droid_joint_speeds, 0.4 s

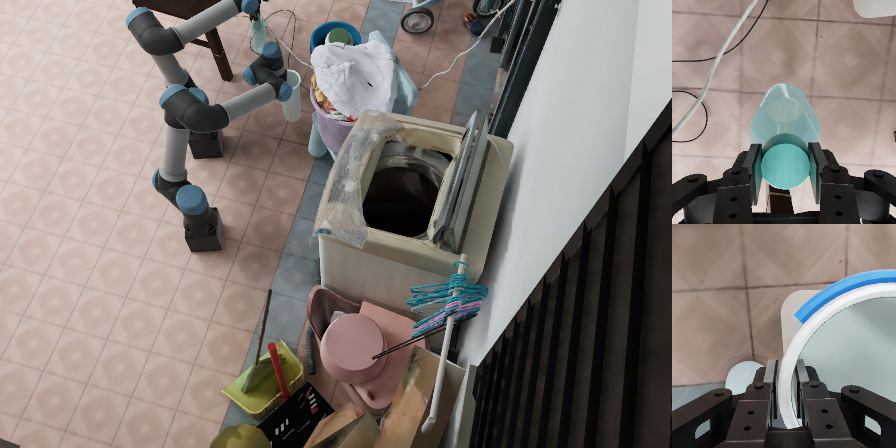R joints -137 -67 87 -116 -91 -115, 390 297 340, 9 6 -99, 37 93 9, 10. L joints -150 -99 94 -85 -90 45, 297 581 524, 0 0 -100, -26 -97 0, 29. Camera 498 -1606 2698, 3 46 -89, 100 -7 0

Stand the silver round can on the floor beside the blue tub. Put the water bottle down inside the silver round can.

[0.16, 0.56, -0.84, 0.32, 0.06, -0.03, 1.00, 0.00, 0.00, 0.00, 0.00, 0.00, 0.00, 1.00]
